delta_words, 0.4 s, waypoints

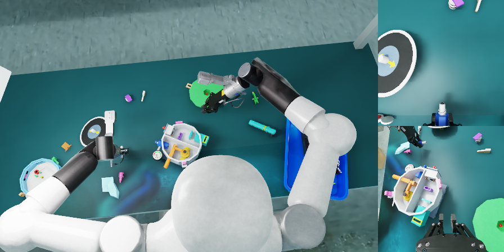R 51 1079 493, -64 75 -16, 1 22 98, 16. L -312 1204 340, -2 97 23, 99 -1 10, 25. Camera 1260, -1 93 36, 100 1 0

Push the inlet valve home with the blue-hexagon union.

R tipaway 0 close 1 L right 20 up 18 away 18 tipnear 1 cw 24 tipright 2 close 25
